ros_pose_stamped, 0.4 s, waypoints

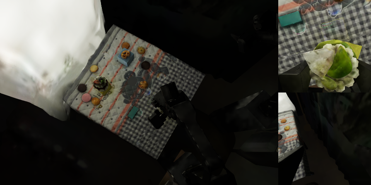R 355 -244 285, 77 1 -63, 2 -100 0, 86. L 311 169 104, 24 1 -97, 5 -100 0, 51. Camera 266 352 1026, 18 -15 -97, -63 -78 0
right_pose: {position: {x: 0.3547, y: -0.2444, z: 0.2852}, orientation: {x: -0.903, y: -0.008, z: -0.429, w: 0.003}}
right_gripper: {position: 0.0860}
left_pose: {position: {x: 0.3106, y: 0.1695, z: 0.1035}, orientation: {x: -0.992, y: -0.023, z: -0.123, w: 0.003}}
left_gripper: {position: 0.0507}

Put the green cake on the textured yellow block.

right_pose: {position: {x: 0.3547, y: -0.2442, z: 0.2855}, orientation: {x: -0.903, y: -0.007, z: -0.429, w: 0.004}}
left_pose: {position: {x: 0.3107, y: 0.1552, z: 0.1005}, orientation: {x: -0.992, y: -0.021, z: -0.123, w: 0.004}}
left_gripper: {position: 0.0089}
